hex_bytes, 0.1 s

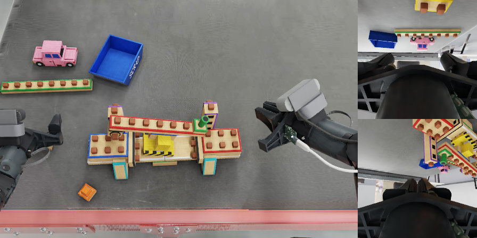R 197 597 335, -51 56 65, -79 -1 -61, 0. L -314 711 363, -1 49 87, -100 2 -2, 84. Camera 840, 3 88 47, 100 -3 0

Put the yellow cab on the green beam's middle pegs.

80280F7F87F57FD7FEFFF8758467F38137FD839045
